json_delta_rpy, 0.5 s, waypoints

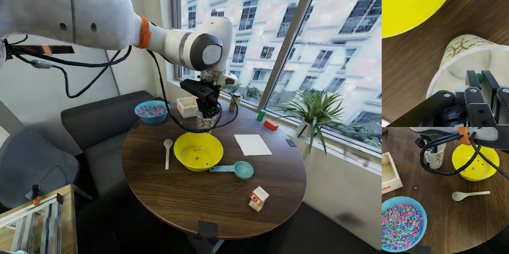R 708 52 80, -1 1 -100, -1 100 1, 10. Camera 364 -279 397, 49 62 -61, 80 -60 4

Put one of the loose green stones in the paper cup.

{"arm": {"position": {"x": -3.1, "y": 0.3, "z": 3.3}, "rotation": {"roll": -0.2, "pitch": -0.2, "yaw": -0.5}, "grip": 0.00}}
